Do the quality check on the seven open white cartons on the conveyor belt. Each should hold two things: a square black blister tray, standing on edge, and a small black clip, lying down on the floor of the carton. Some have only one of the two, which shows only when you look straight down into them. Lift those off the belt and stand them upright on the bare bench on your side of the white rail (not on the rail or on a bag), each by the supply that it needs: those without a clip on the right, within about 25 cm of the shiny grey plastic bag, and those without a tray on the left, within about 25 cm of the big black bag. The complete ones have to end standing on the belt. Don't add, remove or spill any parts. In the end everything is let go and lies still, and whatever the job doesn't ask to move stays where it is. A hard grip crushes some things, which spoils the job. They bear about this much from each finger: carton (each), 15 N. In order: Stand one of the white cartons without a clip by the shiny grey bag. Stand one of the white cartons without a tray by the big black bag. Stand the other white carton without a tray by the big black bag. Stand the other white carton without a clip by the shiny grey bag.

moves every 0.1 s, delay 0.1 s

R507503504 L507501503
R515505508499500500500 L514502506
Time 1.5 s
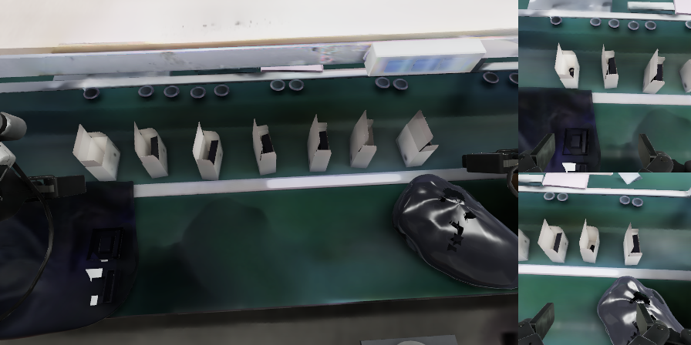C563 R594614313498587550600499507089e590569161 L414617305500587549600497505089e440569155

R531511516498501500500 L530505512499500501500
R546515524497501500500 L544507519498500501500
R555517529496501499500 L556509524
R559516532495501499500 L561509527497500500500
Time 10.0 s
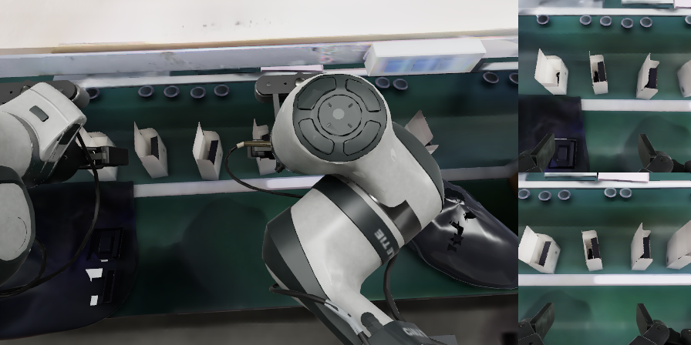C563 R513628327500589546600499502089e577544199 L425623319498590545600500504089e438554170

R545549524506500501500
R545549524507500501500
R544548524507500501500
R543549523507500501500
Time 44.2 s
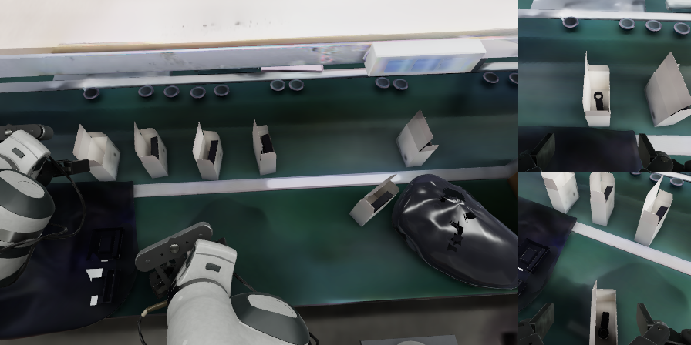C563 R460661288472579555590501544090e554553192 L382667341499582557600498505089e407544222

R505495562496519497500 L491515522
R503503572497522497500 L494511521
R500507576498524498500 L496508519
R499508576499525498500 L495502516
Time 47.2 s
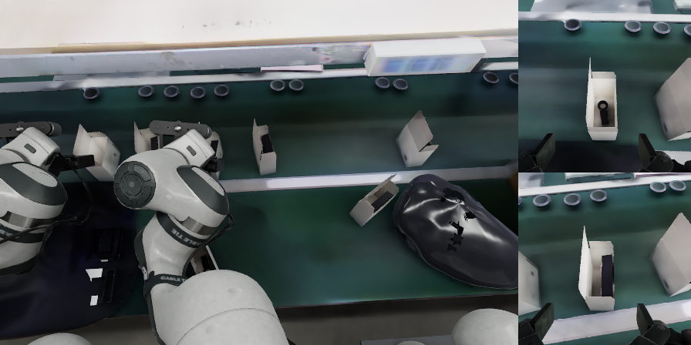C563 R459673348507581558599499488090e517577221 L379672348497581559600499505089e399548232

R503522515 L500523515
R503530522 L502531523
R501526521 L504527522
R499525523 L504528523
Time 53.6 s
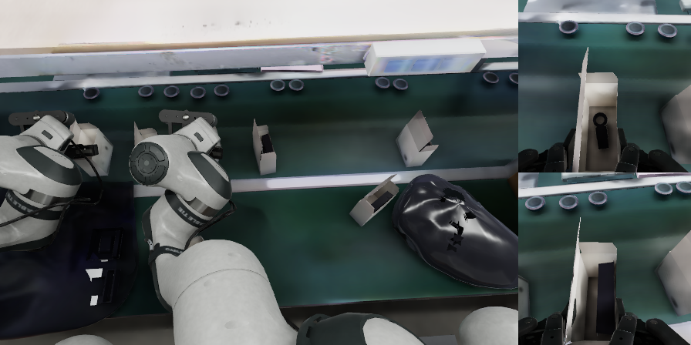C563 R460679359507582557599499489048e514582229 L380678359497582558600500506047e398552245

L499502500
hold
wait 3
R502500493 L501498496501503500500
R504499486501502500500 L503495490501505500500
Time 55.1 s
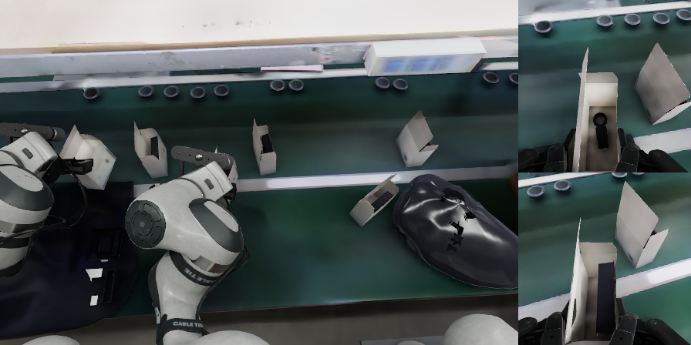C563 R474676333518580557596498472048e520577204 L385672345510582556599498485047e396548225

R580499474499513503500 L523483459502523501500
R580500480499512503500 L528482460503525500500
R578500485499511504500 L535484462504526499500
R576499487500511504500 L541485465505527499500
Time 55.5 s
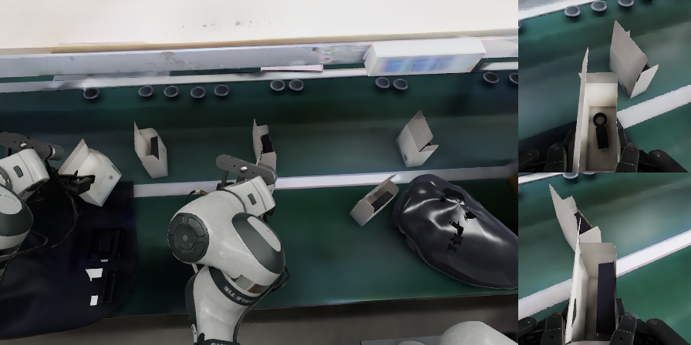C563 R499676326527580553591497459048e527572195 L391670333520584551594499465047e398547212

R574499488500510504500 L548490469505528498500
R573499489501510504500 L553494473505528498500
R568500490501509504500 L556501478505527498500
R564501491501508504500 L558505482504527499500
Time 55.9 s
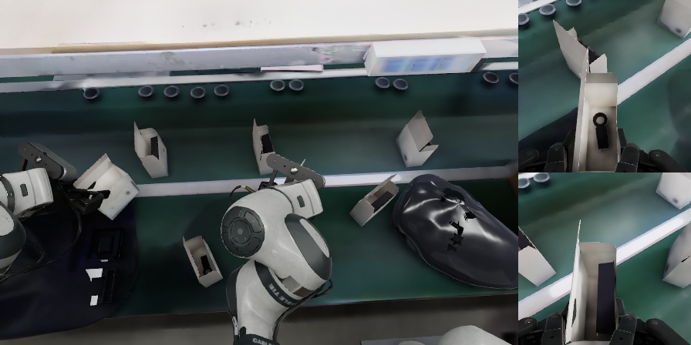C563 R524676324533581549585497447048e532569192 L404670325534583544581498442047e396549203

R555506493501506503500 L557510485504525499500
R548510494501505503500 L554515488503524499500
R532519497501502503500 L545520490503521499500
R520524500501501503500 L538523492503518499500
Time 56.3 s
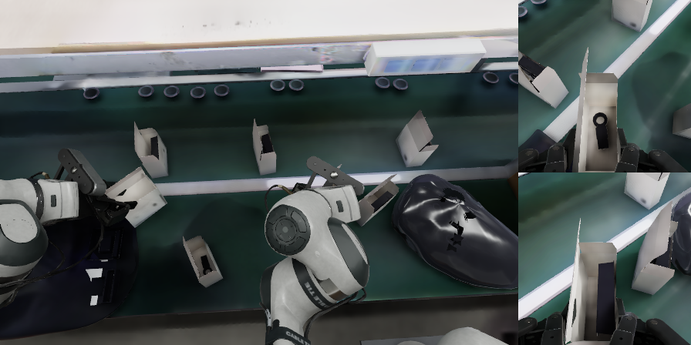C563 R542678321537581546580497439048e534567192 L421675321544582536566498425047e392551204

R508527503501499503500 L525525496503513500500
R502526505501499503500 L516526499504509500500
R499520506502499503500 L508524501504505500500
R497515506502500503500 L503521501503503500500
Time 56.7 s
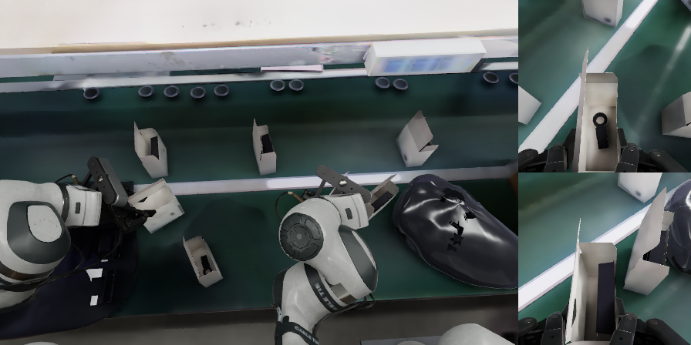C563 R546686320537581545580497439048e532566196 L429683319549582530556497417047e386553213

R497508506502500502500 L501515502503502500500
R496504506502500502500 L501510504503502500500
R495501507502500502500 L501504505504502500500
R495500507502500503500 L501499506504501500500
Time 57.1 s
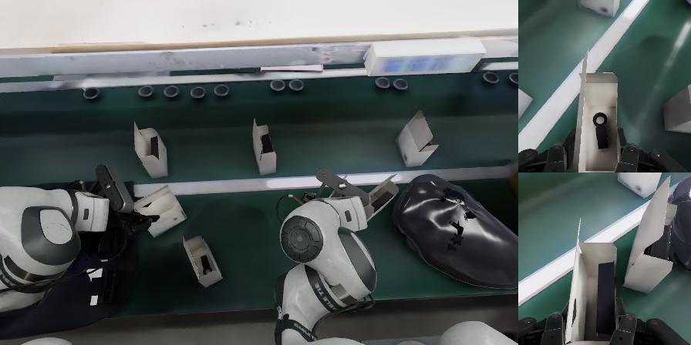C563 R547689320537581545580497439048e531566199 L429689318548583529555497417047e384555218

R495500508503500503500 L501497506504501499500
R495500508503500503500e495505502 L501496506503501499500
R497500506 L501496505503501499500
R498499505 L501496506503501499500
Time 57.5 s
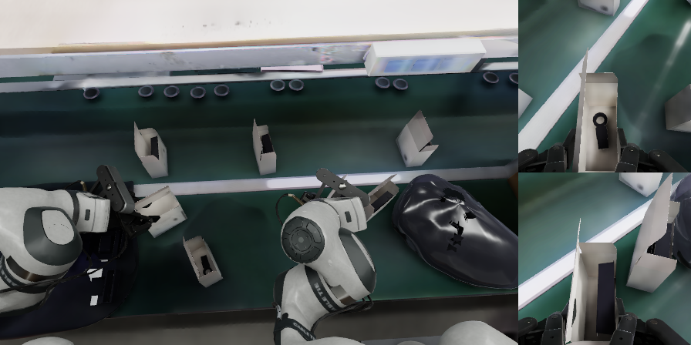C563 R546689320536582546579500439048e530566199 L429690318548583529555498416047e384555219

R500498504 L501496505503501499500
R501498503 L502497504
R501498502 L502498503
R501499501 L501499501
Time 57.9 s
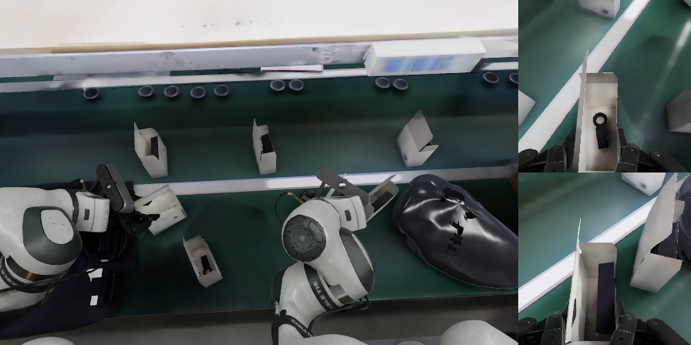C563 R545689321534582546579501439048e530567200 L429689319549582531554500416047e383555219

hold
hold
hold
hold
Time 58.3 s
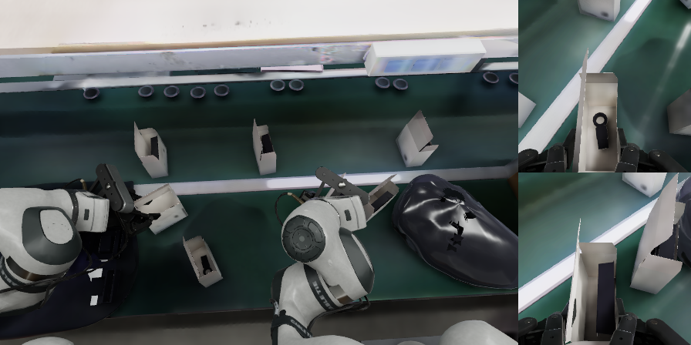C563 R545689322535581547580500440048e529567200 L430688319549581531554500416047e382556218

hold
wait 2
R500503499 L499503500
R500507499 L499507500
R500508499 L500508500
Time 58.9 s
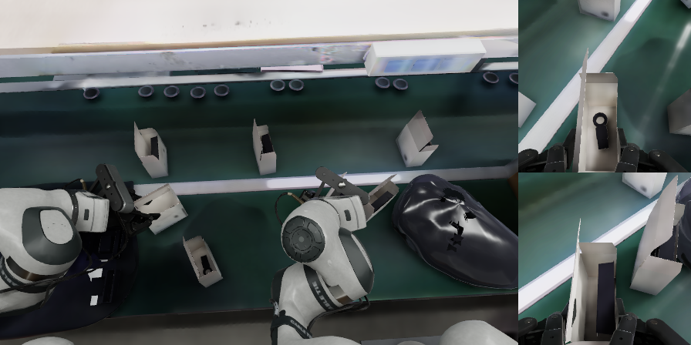C563 R545689322535581547580500440048e529568199 L429689319549581531554500416047e382556219

R500508501 L500508500
R500506502 L501506501
R500504502 L501504501
R500502502500501501540 L501501501500500500540
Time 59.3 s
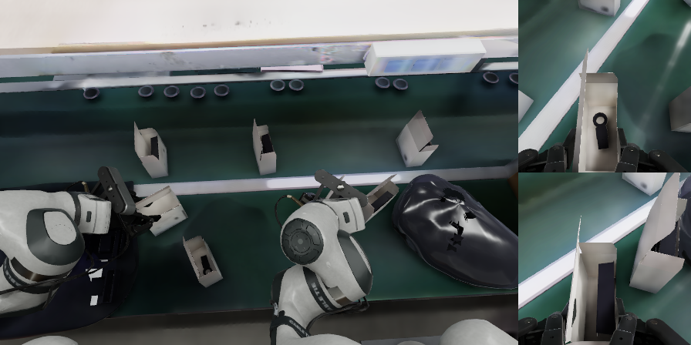C563 R546691321535581546580499440048e528568201 L429691319549582531554500416047e381557221

R499501501500501501540 L500500501501500500540
R498500501500501501540 L500499501501500499540
R499500500500501501531 L500499501500500499530
R499494500500501501523 L500493500500500499520
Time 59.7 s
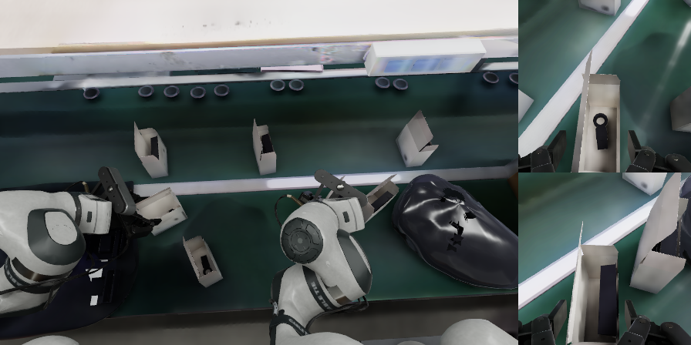C563 R545691322535581546580500440071e528568201 L429692319549582531554500416074e381557221

R499489499500501500514 L500487500500500499510
R499476499500501500505e510498478 L500475499
R499466496 L499466497
R498452494 L498453494
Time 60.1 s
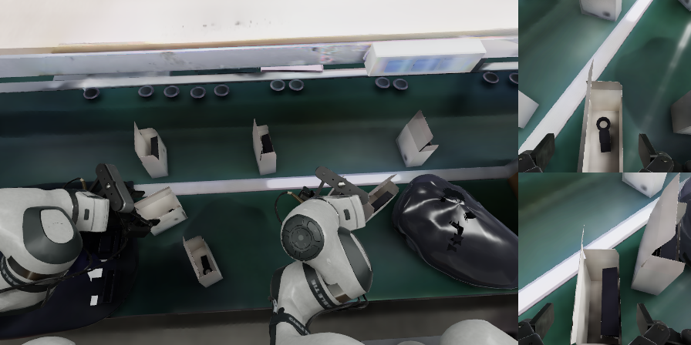C563 R545688323535581547579501439090e529568199 L429687321549581533554501416089e382556217

R498442493 L497446492
R500438492 L497443490497499501500
R502437491499498498500 L497444489497499501500
R504444492499499497500 L498451489497499501500
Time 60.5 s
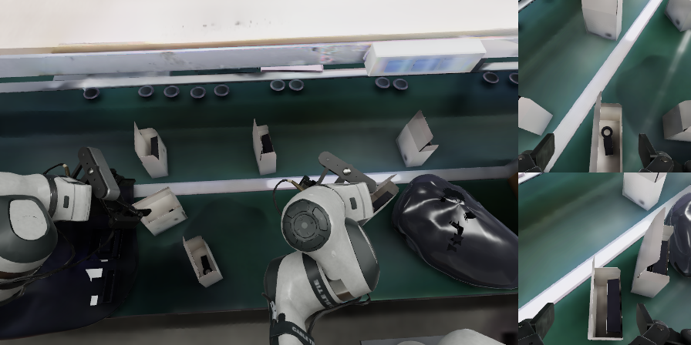C563 R543672322534582547579503439089e536567188 L428671321550580534554502416089e389553203

R505452492499499497500e515513465 L499458488496499501500
R506464493499499496500 L500470488496500501500
R507472493498500496500 L500479488496500501500
R508482493498500496500 L500491488495500501500
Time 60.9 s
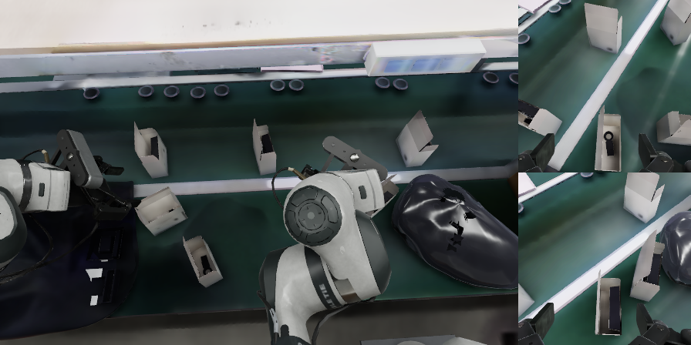C563 R542659322533581548579503439089e540570179 L428656321550579535554503416089e392554192

R508490493498500497500 L500499488495499501500
R507495493497500497500 L500504489494499502500
R507497492497500498500 L501506489494500502500e508496499
R506498492497500498500 L501507489494500503500
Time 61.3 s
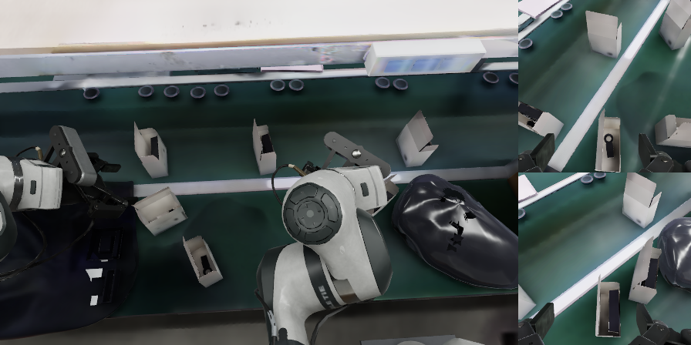C563 R543656322534581548579503439089e540572177 L428654321551579535554503416089e393555189

R506498493497499498500 L500507489494500503500
R505499494498499498500 L498507491495499503500
R504500495 L498507494497499502500
R503501497 L498506497
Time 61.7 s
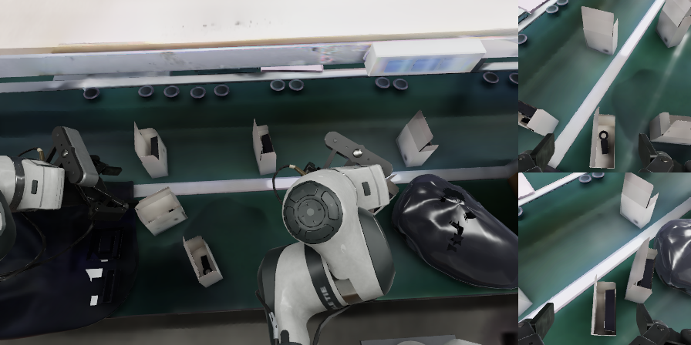C563 R544655321535581547580501440089e541571177 L428654319550580532554501416089e394554188

R503502498 L500505498
R502502499 L500503499
hold
hold
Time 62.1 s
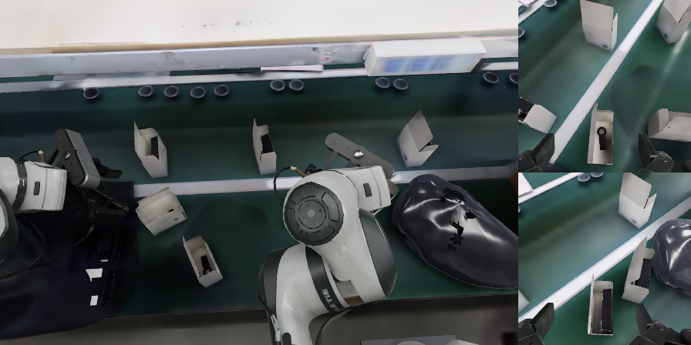C563 R544655320536581546580500440089e542571176 L428656318549581531554500416089e395553189

hold
hold
hold
hold
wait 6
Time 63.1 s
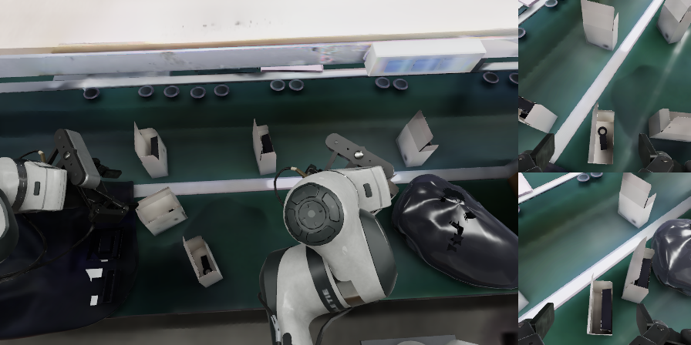C563 R544655320536581546580500440089e542571176 L428656318549581532554500416089e395553189

hold
hold
hold
hold
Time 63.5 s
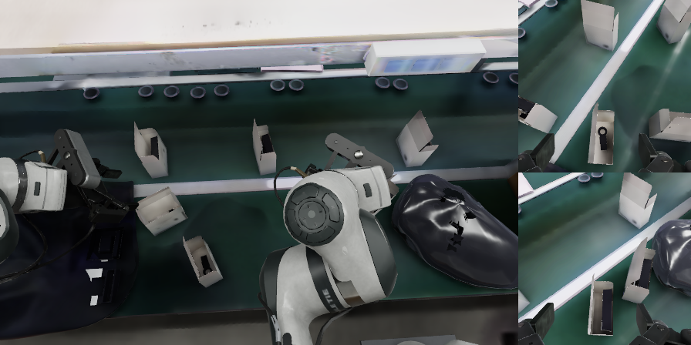C563 R544655320535581547580500440089e542571176 L428656318549581532554500416089e395553189

hold
hold
hold
hold
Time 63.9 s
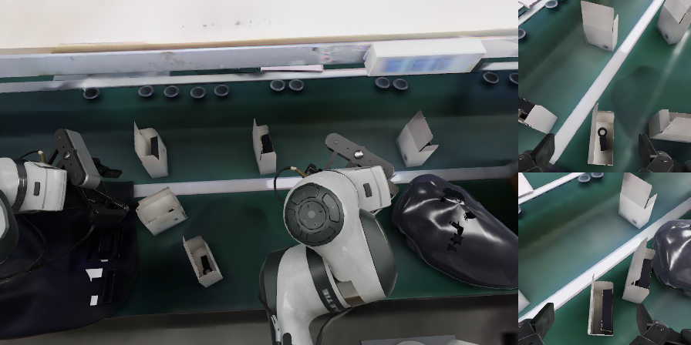C563 R544655320535581547580500440089e542571176 L428655318549581532554500416089e394554189

hold
hold
hold
hold
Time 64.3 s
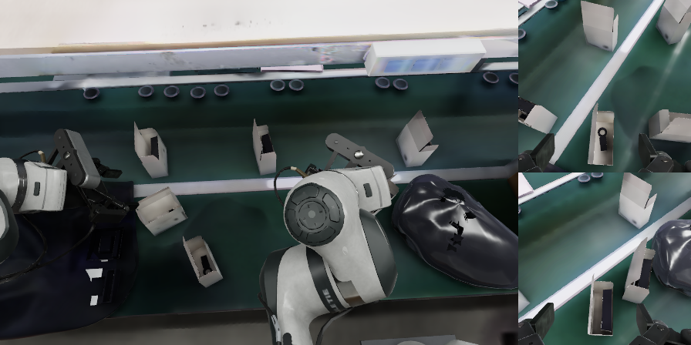C563 R544655320535581547580500440089e542571176 L428655318549581532554500416089e394554189

done
